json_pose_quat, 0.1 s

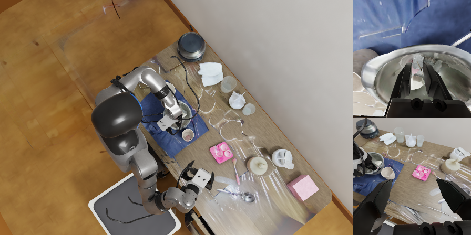R 163 -273 205, 75 32 -58, 37 -93 -3, 82. L 214 -22 26, -1 -1 -100, -1 100 -1, 20. Camera 81 -214 1182, 12 17 -98, 80 -60 0
{"right": {"position": [0.163, -0.273, 0.205], "rotation": [0.102, -0.874, -0.162, -0.447], "gripper": 0.082}, "left": {"position": [0.214, -0.022, 0.026], "rotation": [0.006, 0.003, -1.000, 0.004], "gripper": 0.020}}

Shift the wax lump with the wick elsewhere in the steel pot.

{"right": {"rotation": [0.101, -0.874, -0.163, -0.447]}, "left": {"position": [0.214, -0.020, 0.042], "rotation": [0.005, 0.003, -1.000, 0.003], "gripper": 0.009}}
